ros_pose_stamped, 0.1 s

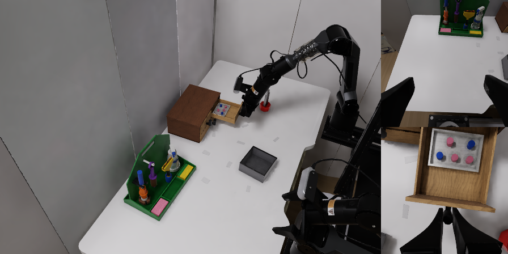R 366 -180 81, 32 7 -94, 19 -98 0, 12. L 90 317 248, 79 2 -61, 5 -100 3, 100. Camera 95 842 1046, 32 -63 -71, -89 -45 0
right_pose: {position: {x: 0.3659, y: -0.1801, z: 0.0812}, orientation: {x: -0.981, y: -0.096, z: -0.167, w: 0.017}}
right_gripper: {position: 0.0125}
left_pose: {position: {x: 0.0902, y: 0.3175, z: 0.2479}, orientation: {x: 0.898, y: 0.028, z: 0.439, w: 0.001}}
left_gripper: {position: 0.0998}

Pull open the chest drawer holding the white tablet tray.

right_pose: {position: {x: 0.3512, y: -0.1808, z: 0.0804}, orientation: {x: -0.984, y: -0.096, z: -0.146, w: 0.014}}
right_gripper: {position: 0.0000}
